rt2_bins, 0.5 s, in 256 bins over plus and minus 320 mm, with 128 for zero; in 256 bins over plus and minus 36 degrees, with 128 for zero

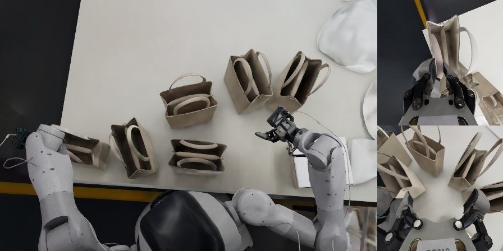R 252 -438 365, 76 33 -56, 40 -92 -1, 126. L 481 321 363, 22 23 -95, 72 -69 0, 15. Camera 114 -61 1510, 20 -9 -97, -41 -91 0

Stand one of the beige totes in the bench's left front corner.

0 128 128 128 128 128 128 0 128 128 128 128 128 123 255
